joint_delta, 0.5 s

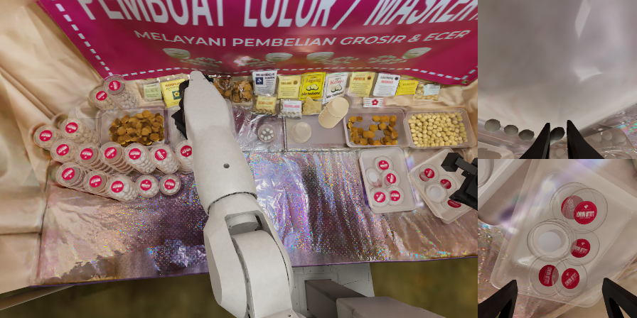R joints 13 -17 11 110 87 -53 93, 378 -238 97, 6 -12 -99, 79 -60 12, 74. L joints 26 20 0 -43 -80 37 80, 564 510 16, -23 20 -95, -66 -75 0, 15. Torso joints -168. Base. Camera 272 394 775, 28 -4 -96, -3 -100 3

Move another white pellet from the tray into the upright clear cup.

R500500500500500500500501 L491498500462474506539488 B500500500
